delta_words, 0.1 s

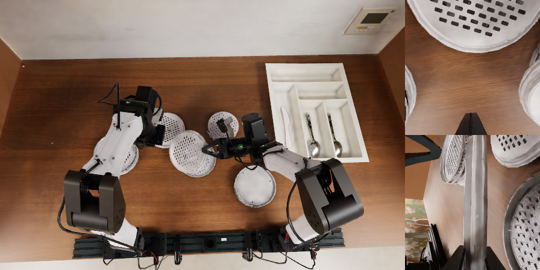R 27 815 259, -92 39 2, 38 87 32, 12. L -152 813 286, 5 100 2, 99 -4 -13, 0. Camera 931, 2 93 36, 100 -2 0

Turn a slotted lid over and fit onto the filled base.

R right 11 up 10 away 7 tipnear 18 cw 4 tipright 2 close 12 L right 18 down 32 near 18 tipnear 1 ccw 7 tipleft 1
